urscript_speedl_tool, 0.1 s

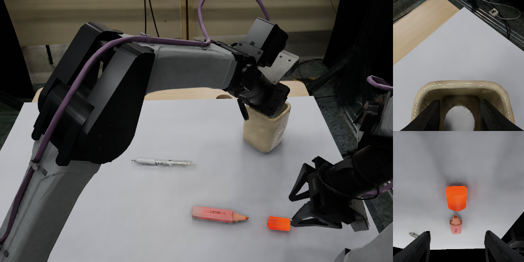R 179 512 318, -52 85 6, -14 -1 -99, 47. L 166 466 564, 47 72 51, 73 0 -68, 34. Camera 578, 0 70 71, 100 0 0

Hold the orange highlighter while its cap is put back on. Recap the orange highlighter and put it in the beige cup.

speedl(in_tool([0.000, 0.000, 0.000, 0.00, 0.00, 0.00]), a=5) # right
rq_move(121) # right
speedl(in_tool([0.016, -0.004, -0.117, -0.12, -0.01, 0.11]), a=5) # left
rq_move(160) # left
